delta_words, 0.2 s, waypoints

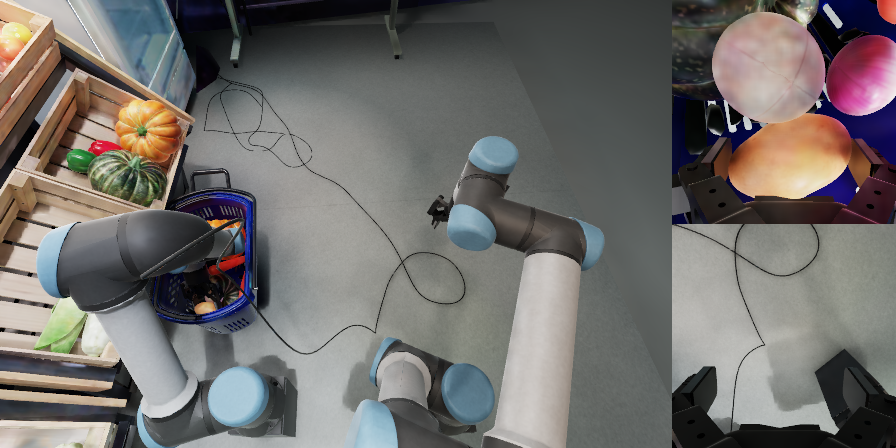R 270 733 431, 2 100 3, 75 1 -66, 85. L -445 1121 391, 13 81 -57, 95 -26 -15, 78. Camera 1362, -1 84 54, 100 2 0

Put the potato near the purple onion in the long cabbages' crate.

R right 0 L up 4 away 4 tipaway 0 close 40
